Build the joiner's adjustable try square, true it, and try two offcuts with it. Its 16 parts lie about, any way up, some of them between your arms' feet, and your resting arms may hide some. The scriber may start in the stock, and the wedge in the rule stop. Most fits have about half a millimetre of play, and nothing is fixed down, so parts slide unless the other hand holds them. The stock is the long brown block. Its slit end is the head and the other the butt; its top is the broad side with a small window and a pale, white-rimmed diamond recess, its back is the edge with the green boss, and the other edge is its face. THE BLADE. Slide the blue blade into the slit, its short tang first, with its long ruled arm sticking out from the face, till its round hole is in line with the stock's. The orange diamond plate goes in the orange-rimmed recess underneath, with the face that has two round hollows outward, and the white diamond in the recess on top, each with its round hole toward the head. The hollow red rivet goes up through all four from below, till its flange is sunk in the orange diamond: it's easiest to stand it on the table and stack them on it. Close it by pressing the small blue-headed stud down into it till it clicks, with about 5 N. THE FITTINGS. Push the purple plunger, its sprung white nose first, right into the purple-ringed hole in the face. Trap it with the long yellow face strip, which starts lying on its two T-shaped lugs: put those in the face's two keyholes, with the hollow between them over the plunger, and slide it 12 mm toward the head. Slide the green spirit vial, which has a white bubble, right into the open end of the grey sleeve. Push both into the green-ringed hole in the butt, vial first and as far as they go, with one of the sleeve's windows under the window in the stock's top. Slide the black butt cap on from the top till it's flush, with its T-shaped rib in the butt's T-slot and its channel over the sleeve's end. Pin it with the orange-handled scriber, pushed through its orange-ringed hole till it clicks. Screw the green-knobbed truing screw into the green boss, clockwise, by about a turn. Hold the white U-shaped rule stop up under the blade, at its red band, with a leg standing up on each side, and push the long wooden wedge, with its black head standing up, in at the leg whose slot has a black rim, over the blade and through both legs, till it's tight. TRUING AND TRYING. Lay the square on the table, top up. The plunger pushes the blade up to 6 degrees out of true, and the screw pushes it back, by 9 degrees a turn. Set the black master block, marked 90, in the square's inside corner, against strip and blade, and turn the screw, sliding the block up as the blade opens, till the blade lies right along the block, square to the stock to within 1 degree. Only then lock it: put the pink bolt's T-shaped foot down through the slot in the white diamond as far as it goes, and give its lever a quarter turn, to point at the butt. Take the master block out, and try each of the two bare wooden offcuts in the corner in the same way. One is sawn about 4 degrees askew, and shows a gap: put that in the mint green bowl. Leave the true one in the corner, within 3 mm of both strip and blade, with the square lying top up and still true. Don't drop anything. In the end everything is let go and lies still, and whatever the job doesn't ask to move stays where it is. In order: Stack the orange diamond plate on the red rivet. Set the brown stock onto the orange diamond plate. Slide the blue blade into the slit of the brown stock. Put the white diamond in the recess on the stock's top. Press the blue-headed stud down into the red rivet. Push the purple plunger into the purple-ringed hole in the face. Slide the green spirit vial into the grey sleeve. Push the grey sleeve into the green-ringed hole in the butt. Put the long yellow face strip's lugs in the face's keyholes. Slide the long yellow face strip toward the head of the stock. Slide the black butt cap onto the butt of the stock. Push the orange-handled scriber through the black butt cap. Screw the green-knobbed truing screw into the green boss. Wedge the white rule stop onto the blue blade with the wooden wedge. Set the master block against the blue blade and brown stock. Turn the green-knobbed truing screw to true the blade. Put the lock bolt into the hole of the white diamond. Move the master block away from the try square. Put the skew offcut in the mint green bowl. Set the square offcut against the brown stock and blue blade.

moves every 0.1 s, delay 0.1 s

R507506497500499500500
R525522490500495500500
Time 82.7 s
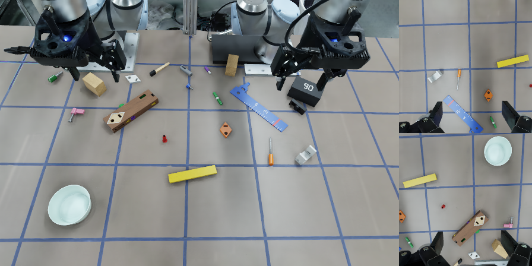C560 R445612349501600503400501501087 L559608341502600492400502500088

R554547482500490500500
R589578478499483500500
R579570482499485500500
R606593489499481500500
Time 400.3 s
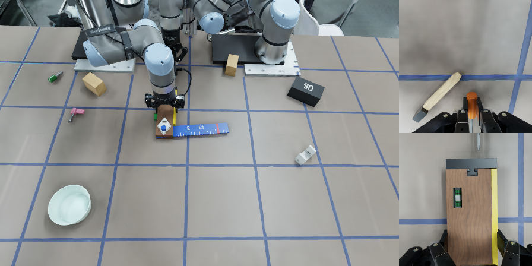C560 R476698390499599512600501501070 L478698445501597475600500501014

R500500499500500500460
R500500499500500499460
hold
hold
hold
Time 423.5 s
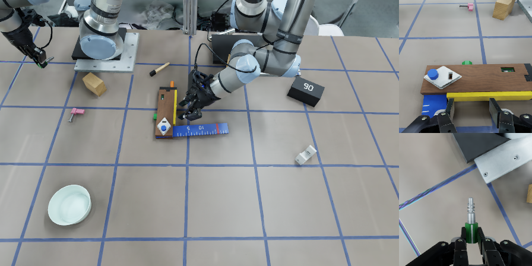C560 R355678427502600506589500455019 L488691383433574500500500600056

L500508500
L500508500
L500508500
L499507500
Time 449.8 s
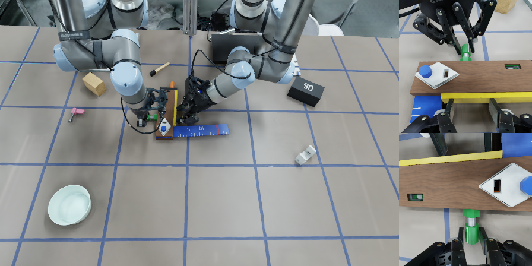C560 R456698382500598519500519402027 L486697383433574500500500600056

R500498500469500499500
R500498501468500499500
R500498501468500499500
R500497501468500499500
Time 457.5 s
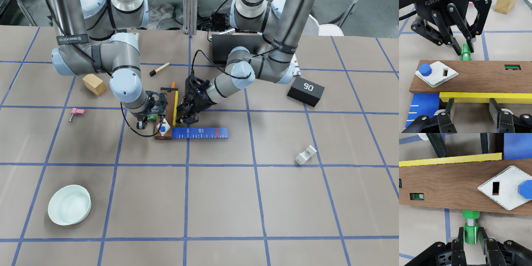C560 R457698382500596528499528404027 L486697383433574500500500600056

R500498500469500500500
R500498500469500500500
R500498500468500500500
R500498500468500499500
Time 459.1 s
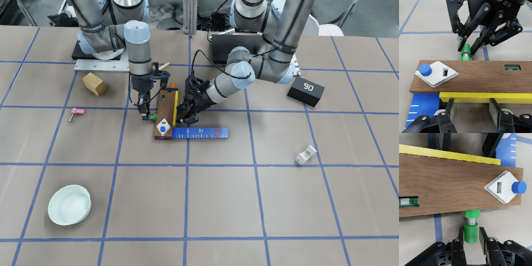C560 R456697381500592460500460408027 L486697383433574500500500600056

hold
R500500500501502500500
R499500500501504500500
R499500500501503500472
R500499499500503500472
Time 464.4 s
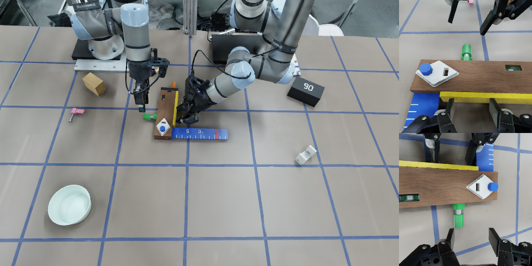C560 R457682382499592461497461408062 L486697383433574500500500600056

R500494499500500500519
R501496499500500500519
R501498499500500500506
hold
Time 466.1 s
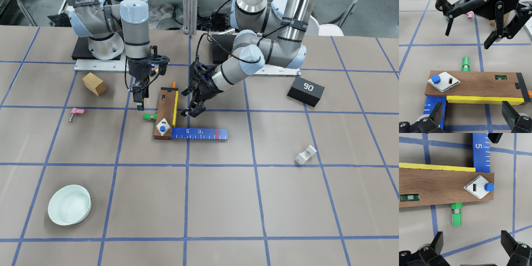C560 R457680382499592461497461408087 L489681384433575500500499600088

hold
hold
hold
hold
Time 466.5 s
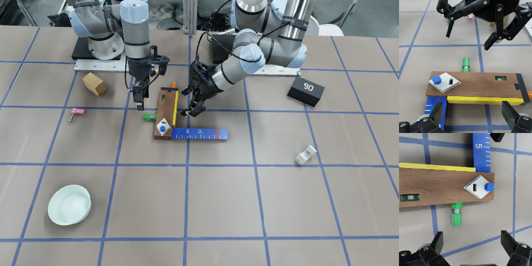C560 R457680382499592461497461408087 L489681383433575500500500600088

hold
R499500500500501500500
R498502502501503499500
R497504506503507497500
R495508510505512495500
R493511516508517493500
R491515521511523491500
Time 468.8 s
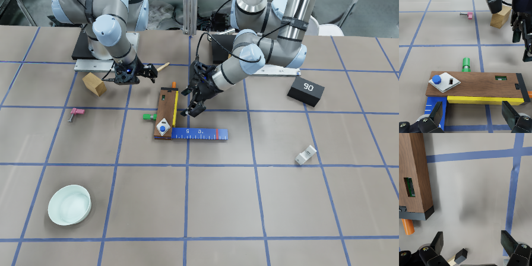C560 R451695425521595524403518516087 L489681383433575500500500600088

R510497537525543502500
R510496533523539502500
R510496528521534502500
R509496524518529502500
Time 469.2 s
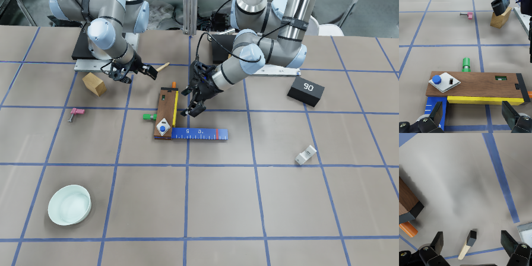C560 R453694433529590533413511548087 L489681383433575500500500600088

R508496518515523502500
R506497513511516502500
R504498508507510501500
R502499505504506501500
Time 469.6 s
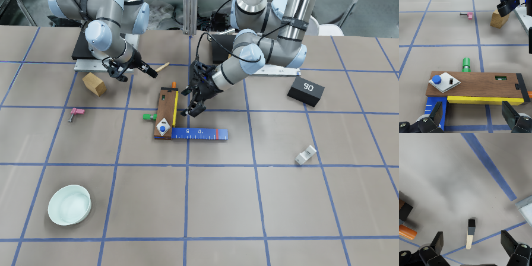C560 R455694437535586538425502566087 L489681383433575500500500600088

R501500503502503500500
R501500501
hold
hold
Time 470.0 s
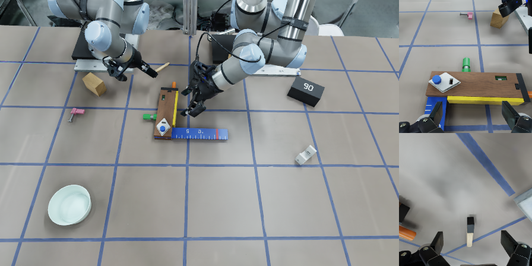C560 R456693438536585538427500569087 L489681383433575500500500600088

hold
R500502500500500500460
R500505500500500500460
R500506500500500500460
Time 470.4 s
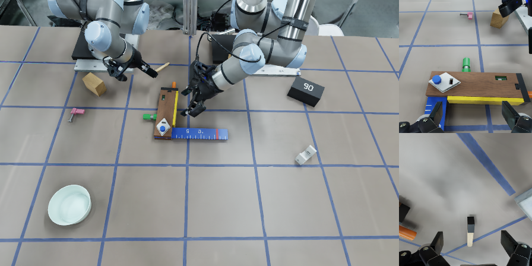C560 R456694438537585538428500569087 L489681383433575500500500600088

R500507500
R500507500500500500460
R500507500500500500473
R500505500500500500485
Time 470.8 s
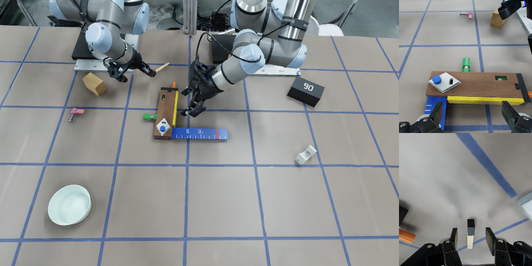C560 R456695438537585538428500569047 L489681383433575500500500600088

R500505500499500500485
R500505500
R500505500
R501504500
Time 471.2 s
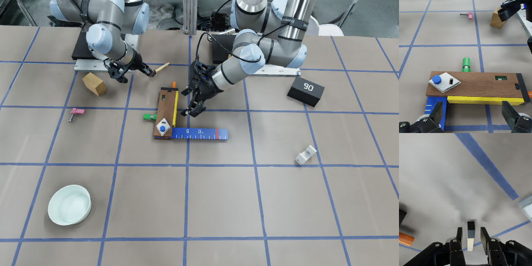C560 R456696439537585538428500569031 L489681383433575500500500600088

R501504501
R501503501
R501503501
R501503501
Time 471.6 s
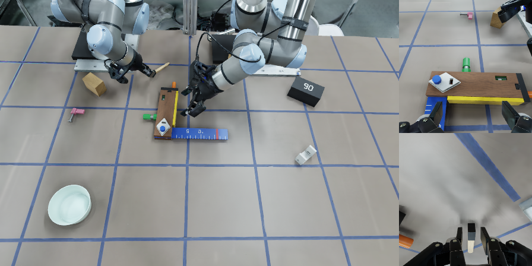C560 R456697439537585538428500569031 L489681383433575500500500600088

R501503501
R501504501
R501504501
R501503501
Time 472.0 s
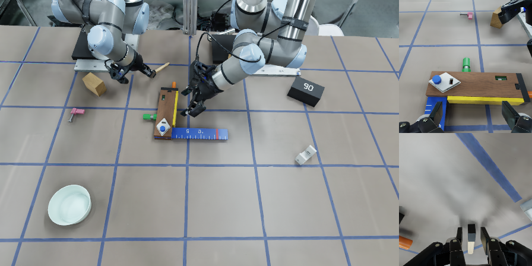C560 R456698439537585538428500569031 L489681383433575500500500600088

R501503501
R501502501
R501502501
hold
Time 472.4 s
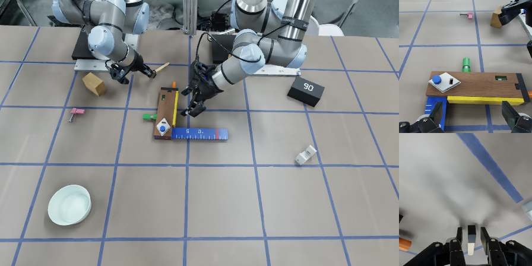C560 R457699439537585538428500569031 L489681383433575500500500600088

hold
hold
hold
hold
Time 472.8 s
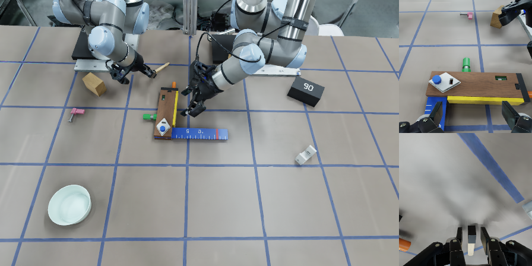C560 R457699439537585538428500569031 L489681383433575500500500600088

R500500500500500500468
R500500500500500500468
R500500500500500500468
hold
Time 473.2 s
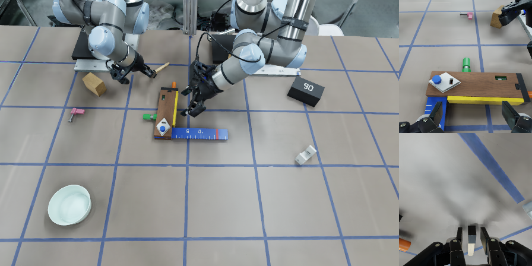C560 R457699439537585538428501569017 L489681383433575500500500600088

R500500500500500500483
R500500500500500500488
R500500500500500500488
R500500500500500500488
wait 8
R500488500
R500477500
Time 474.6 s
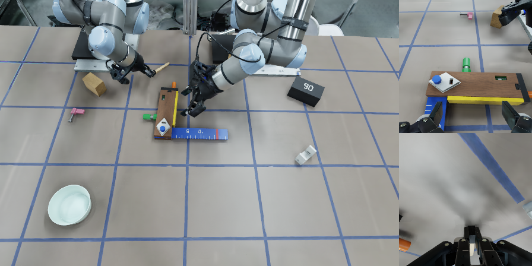C560 R457699440537585538428500569012 L489681383433575500500500600088

R500466500
R500458499
R500454500
R500452500
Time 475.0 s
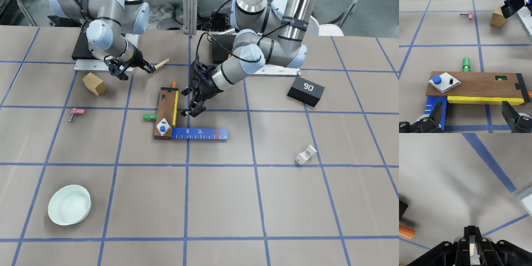C560 R457692440537585538428500569012 L489681383433575500500500600088

R500463500
R500474500
R500485500
R500492499
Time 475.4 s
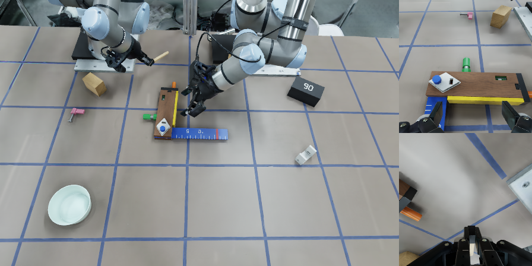C560 R457683440537585538428500569012 L489681383433575500500500600088

R500496499
R500498499
hold
hold
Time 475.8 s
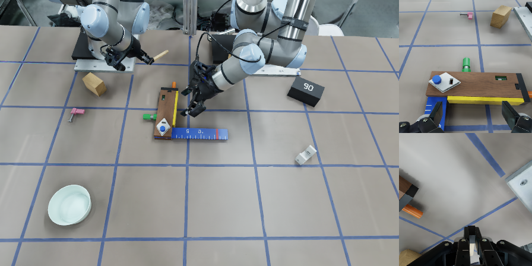C560 R457682440537585538428500569012 L489681383433575500500500600088

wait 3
L503500498501498499500
L511500490502493497500
L524499479505485494500
L539496466507476491500
L555494454509467488500
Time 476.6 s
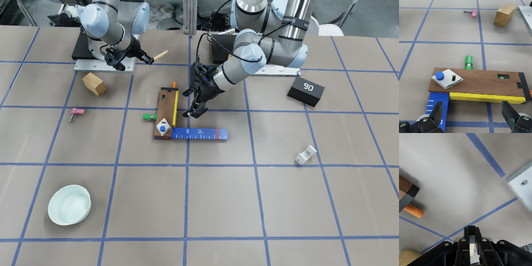C560 R457682439537585537428501569012 L492681381435576498494498600088

L569491446511459486500
L582487442511452485500
L591484442511448486500
L595481445510446487500
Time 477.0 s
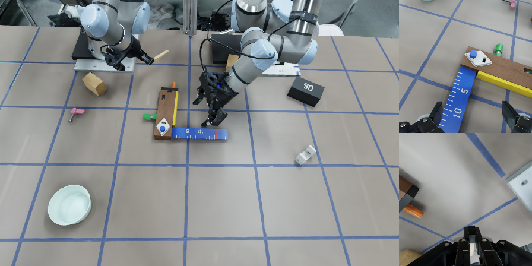C560 R457682439537585538428501569012 L507679369447584486463492593088

L595478451509447488500
L588478458507450490500
L576479467505457492500
L558483477503468494500
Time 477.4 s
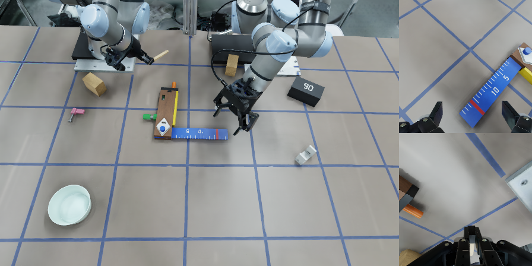C560 R457682439537585538428501569012 L531674355467590472423492563088

L538488485501479497500
L523493492500488498500
L512496496500494499500
L506497498500497500500
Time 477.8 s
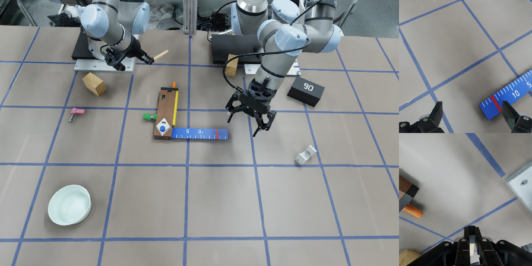C560 R457682440537585538428501569012 L539672352475592469414493550088

L503498498
L502499499
hold
hold
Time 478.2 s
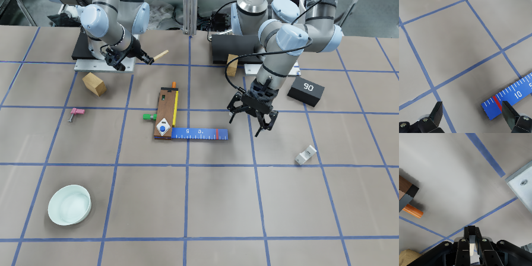C560 R457682440537585538428501569012 L541671352475592468413493548088

hold
L503501498500498499500
L514506494500492498500
L531513488500483497500
L552522482500472496500
L572529479500461495500
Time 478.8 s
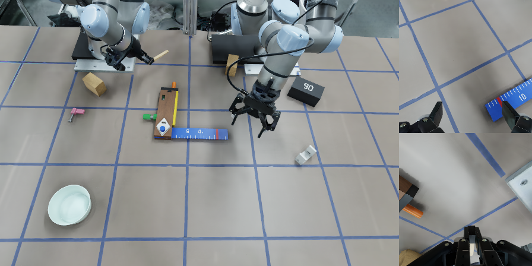C560 R457682440537585538428501569012 L544672350478592466410494543088

L589534478499452495500
L602535481498445495500
L609535485496441495500
L611532492494440495500
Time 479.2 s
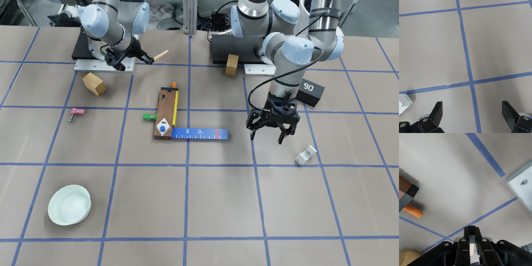C560 R457682440537585538428501569012 L567680343499592461400499500088

L607528498492443495500
L597523504491448495500
L581518507491456496500
L560513508493467497500
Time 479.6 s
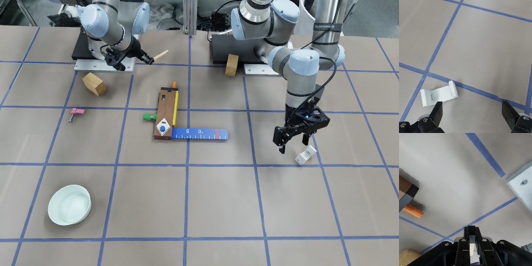C560 R457682440537585538428501569012 L589686342519589459408501460088

L539509507495478498500
L522506505497487499500
L511504503499493500500
L505503502
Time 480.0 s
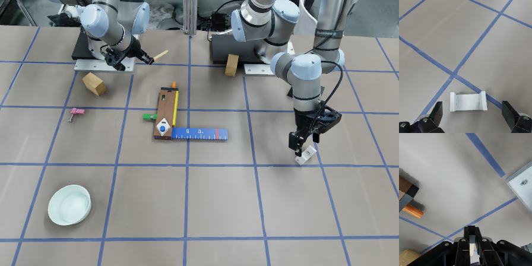C560 R457682440537585538428501569012 L601688343530587460420500441088

L502502502
L501502501
L500502501
hold
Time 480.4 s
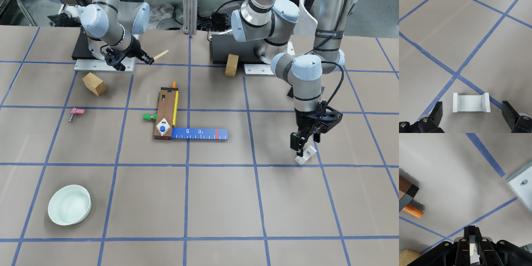C560 R457682440537585538428501569012 L602689343530587461421500439088

hold
hold
L500502500500501499492
L500503500500501499492
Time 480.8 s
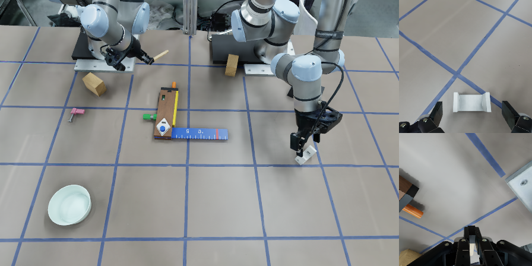C560 R457682440537585538428501569012 L602689344530587461421500439088

L500504500500501499492
L499505500
L499506500
L499506500
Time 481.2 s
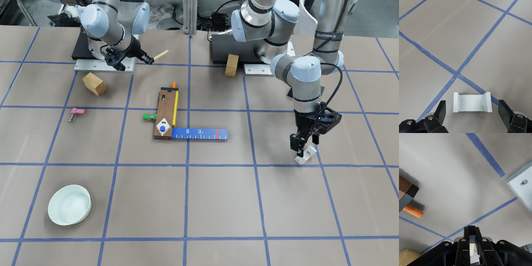C560 R457682439537585538428501569012 L602690344531587461421501439079

L499505500
L499505499
L500504499
L500504499
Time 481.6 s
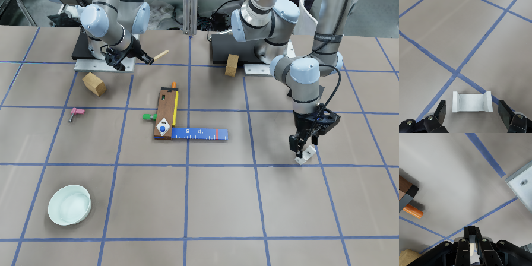C560 R457682439537585538428501569012 L602692344531587461421501439079

L500504499
L500503499
L500503499
L501502498
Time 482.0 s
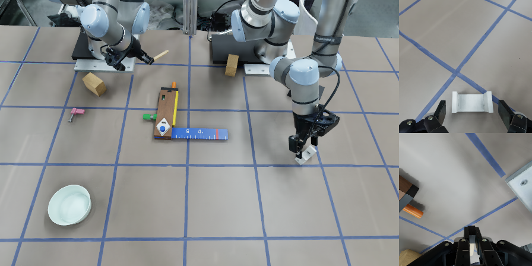C560 R457682439537585538428501569012 L602693344531587461421501439079

L501503498
L501503498
L501502497
L502502497
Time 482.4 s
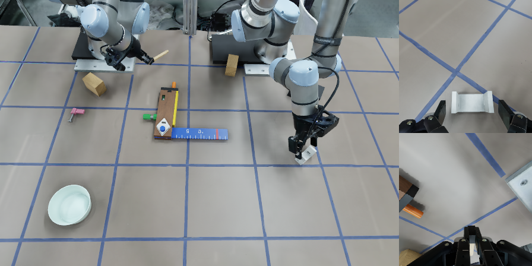C560 R457682439537585538428501569012 L602693343531587461421501439079

L502502497
L501501498
hold
hold
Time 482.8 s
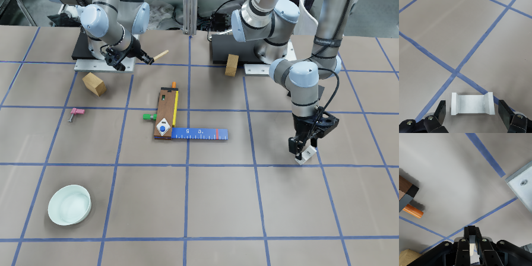C560 R457682439537585538428501569012 L602694343531587461421501439079

hold
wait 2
L500499499499501500460
L500499499500501500460
L501500500500500500460
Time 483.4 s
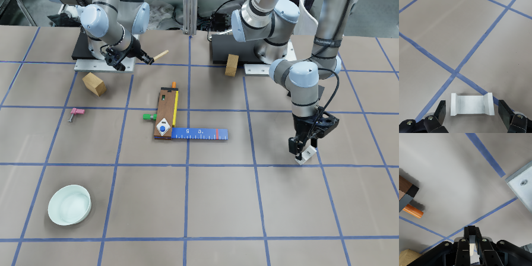C560 R457682439537585538428501569012 L602694343531587461420501439079

hold
L500500501500500501460
L500501501500500501460
L500501501500500501460
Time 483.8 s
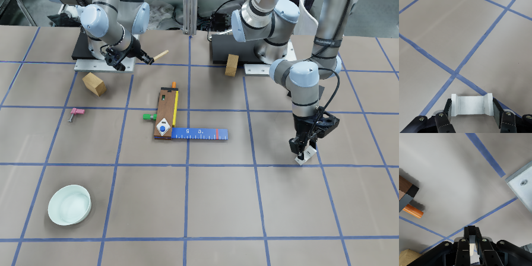C560 R457682439537585538428501569012 L602694342531586460420500440061

L500501501500500500460
hold
hold
hold
hold
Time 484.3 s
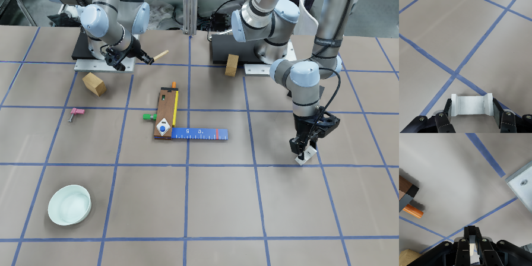C560 R457682439537585538428501569012 L602694342530586460420500440061

L499486501
L499471501
L499456501
L500445499
L500454499
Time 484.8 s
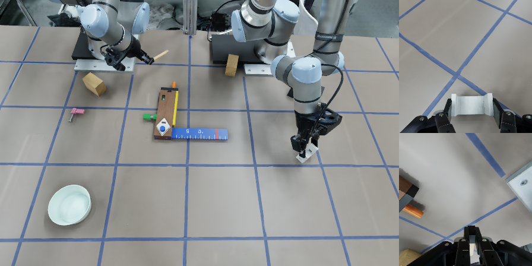C560 R457682439537585538428501569012 L602689343530587461420501440061

L500467499
L500480499
L500489499
L500494499
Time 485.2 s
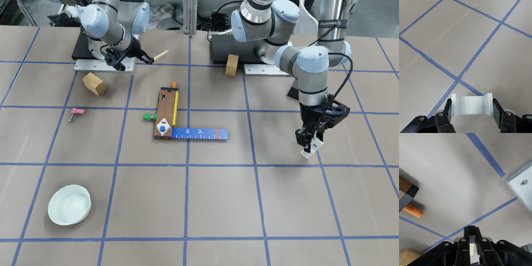C560 R457682439537585538428501569012 L602680343530587461420501440061

L500496499
L500498499
hold
hold
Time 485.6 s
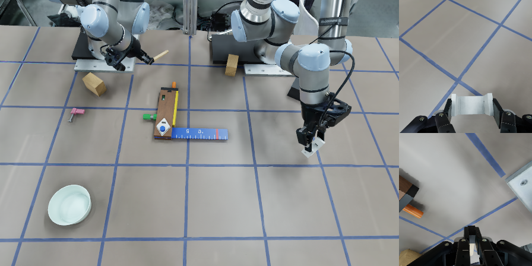C560 R457682439537585538428501569012 L602679343531587460420500440061

hold
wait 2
L500502500
hold
hold
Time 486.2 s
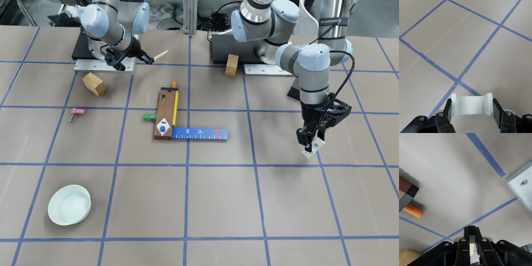C560 R457682439537585538428501569012 L602679343531586460420500440061

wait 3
L499500500501501500490
L497501501502503500490
L493502501504507500490
L489503501505512500490
L484504500507517500490
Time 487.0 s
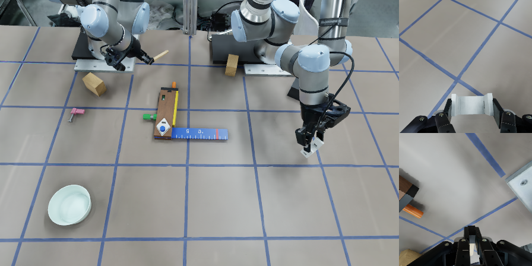C560 R457682439537585538428501569012 L602680343529587461419501442061

L479506501509522500490
L475507502511527499490
L470507503512531500490
L466507505512535500490
